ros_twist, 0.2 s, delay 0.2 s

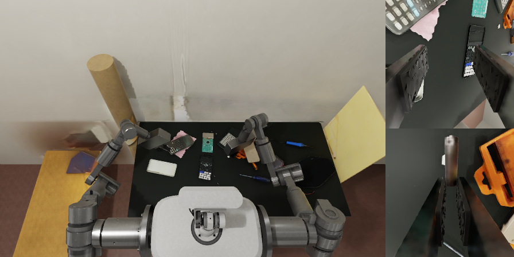R 484 -212 57, -4 10 -99, 49 -86 -11, 9. L 496 151 124, -1 -65 -76, -2 -76 65, 41. Camera -118 48 1316, 53 -1 -85, -1 -100 1

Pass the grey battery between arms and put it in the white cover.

right_twist: {linear: {x: -0.051, y: 0.193, z: 0.040}, angular: {x: 1.00, y: 0.32, z: -0.70}}
right_gripper: {position: 0.002}
left_twist: {linear: {x: -0.021, y: -0.239, z: 0.001}, angular: {x: -0.32, y: -0.02, z: 0.01}}
left_gripper: {position: 0.040}
